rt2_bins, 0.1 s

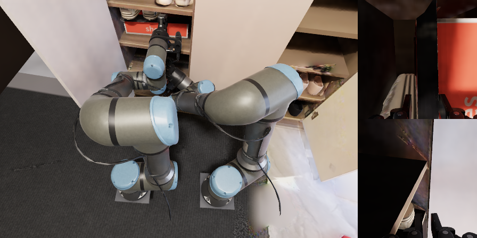R 532 146 478, 37 81 45, -91 42 0, 14. L 630 92 607, 100 -5 -5, -5 0 -100, 37. Camera -185 -16 1156, 50 2 -87, 7 -100 1

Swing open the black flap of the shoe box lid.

0 128 128 128 128 128 128 214 126 128 129 128 128 128 151
